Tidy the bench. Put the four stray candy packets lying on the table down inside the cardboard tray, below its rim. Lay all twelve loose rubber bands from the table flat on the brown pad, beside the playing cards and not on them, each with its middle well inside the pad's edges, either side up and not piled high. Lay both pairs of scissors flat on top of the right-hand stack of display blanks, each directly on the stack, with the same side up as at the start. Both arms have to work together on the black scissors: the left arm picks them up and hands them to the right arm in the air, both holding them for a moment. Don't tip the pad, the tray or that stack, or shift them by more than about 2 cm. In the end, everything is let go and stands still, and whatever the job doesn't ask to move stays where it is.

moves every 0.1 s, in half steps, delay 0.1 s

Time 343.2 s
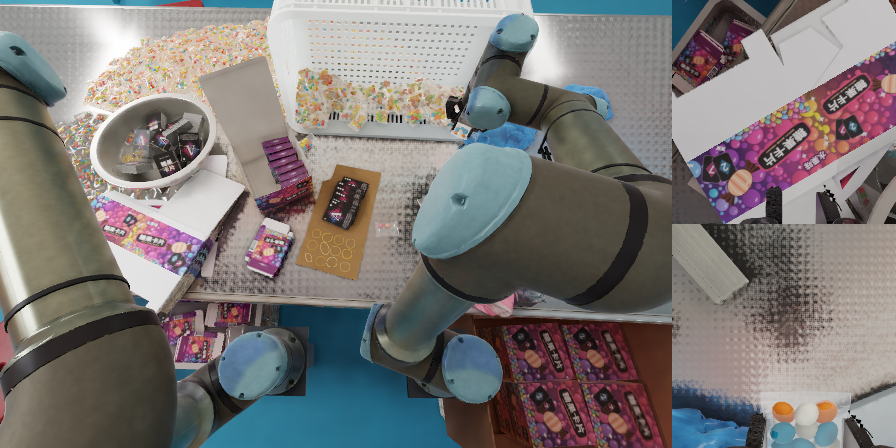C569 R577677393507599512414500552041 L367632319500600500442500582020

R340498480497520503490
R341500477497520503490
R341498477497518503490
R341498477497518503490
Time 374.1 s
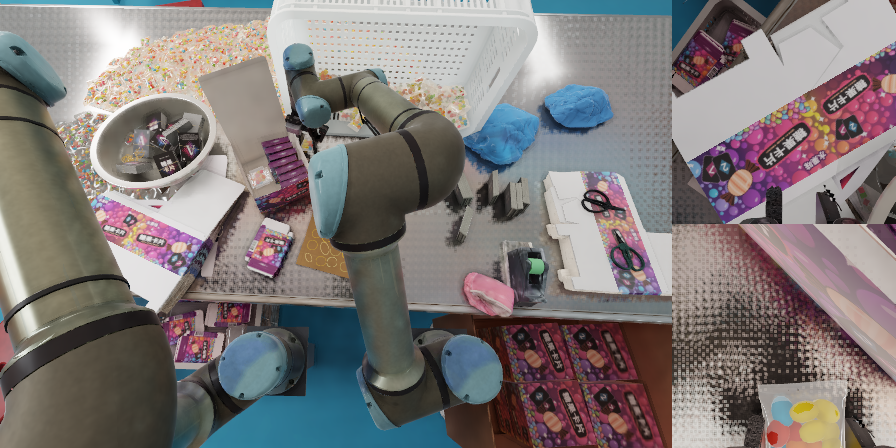C569 R474714408497600496406499534042 L367632319500600500442500582020

R500500500500500500490
hold
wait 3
R505496497503500503490
R513490493504500509490
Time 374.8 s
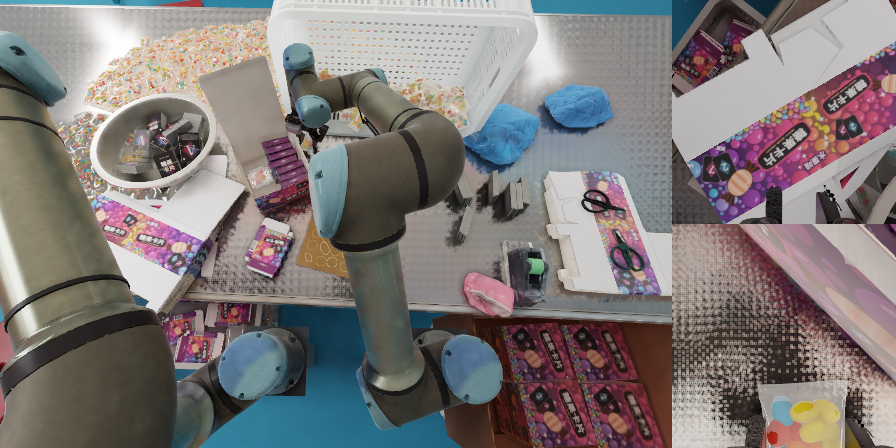C569 R474714408497600496406498534042 L367632319500600500442500582020

R528480487508506514490
R541476483510512516490
R553462472508520508490
R557450466506526500490
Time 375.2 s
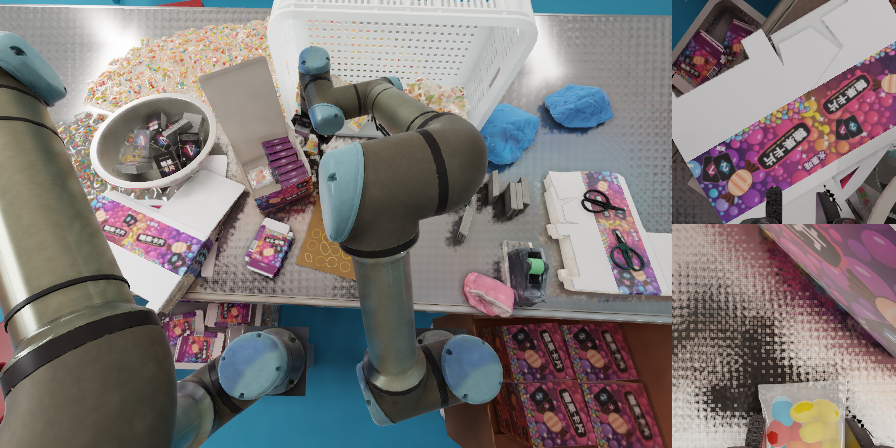C569 R481710405488599502409489540042 L367632319500600500442500582020

R544450470502524493490
R532460479500520492490
R512478491498510494490
R505488495
